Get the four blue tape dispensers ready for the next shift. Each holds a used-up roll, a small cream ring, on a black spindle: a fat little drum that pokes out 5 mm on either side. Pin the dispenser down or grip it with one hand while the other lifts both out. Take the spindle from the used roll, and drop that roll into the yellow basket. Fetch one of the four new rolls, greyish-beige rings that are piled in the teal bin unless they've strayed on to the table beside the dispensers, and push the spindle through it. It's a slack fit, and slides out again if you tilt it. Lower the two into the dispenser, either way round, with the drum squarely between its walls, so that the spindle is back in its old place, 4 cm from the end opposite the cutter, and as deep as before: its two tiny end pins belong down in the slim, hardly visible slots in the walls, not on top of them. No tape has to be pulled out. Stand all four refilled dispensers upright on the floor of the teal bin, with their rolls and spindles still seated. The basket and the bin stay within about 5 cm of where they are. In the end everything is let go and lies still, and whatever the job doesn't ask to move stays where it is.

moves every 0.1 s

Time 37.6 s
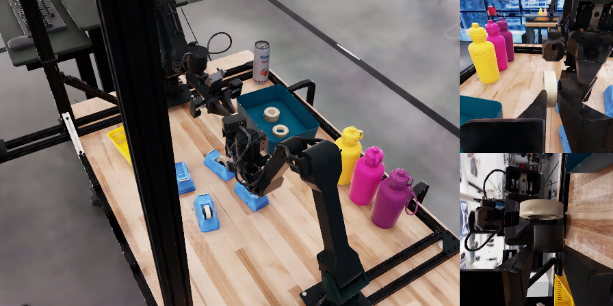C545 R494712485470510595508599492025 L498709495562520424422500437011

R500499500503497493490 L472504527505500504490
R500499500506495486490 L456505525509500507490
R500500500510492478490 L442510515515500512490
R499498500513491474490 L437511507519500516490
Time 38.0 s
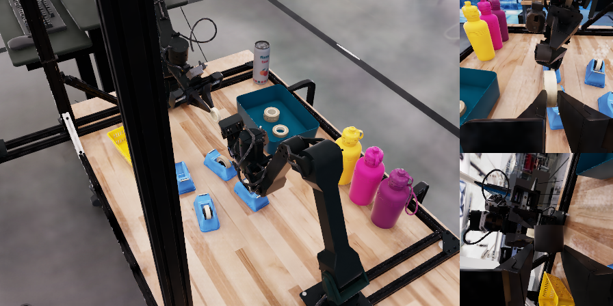C545 R494711485464508593529596503025 L479711503557538427421500438011

R499499500513490472490 L435511503520500517490
R499500500513490472490 L436513504520499516490
R498500499513489472490 L436517503519499515490
R499499499513490472490 L436520503518500515490
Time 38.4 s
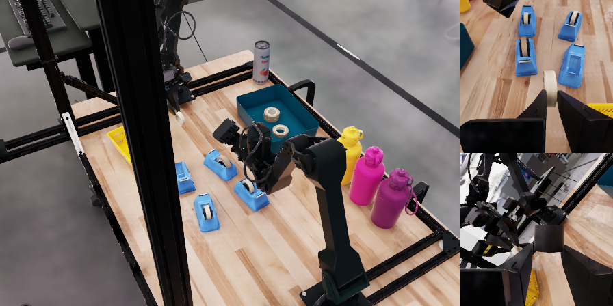C545 R493712485453509588561575525025 L453716504546567442422500438011

R499499499513490472490 L438526503518500514490
R499499500513490472490 L439527503517500513490
R499499500513490472490 L442527503515500512490
R499499500513490472490 L445526503514501511490
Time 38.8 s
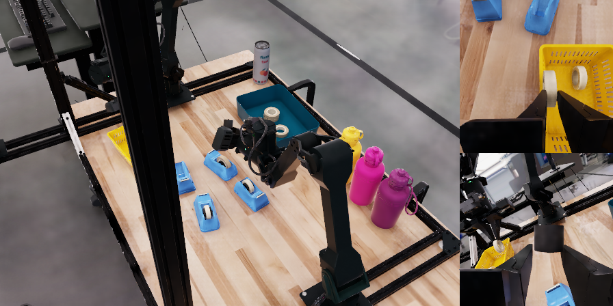C545 R493712485445515582579541546025 L429726505532585458422499438011

R499499499513489472490 L460519502511501508490
R500499500513490472490 L473513502507500506490
R499499500511492477490 L489507501504499502519
R499499500509493481490 L496503501502500500519
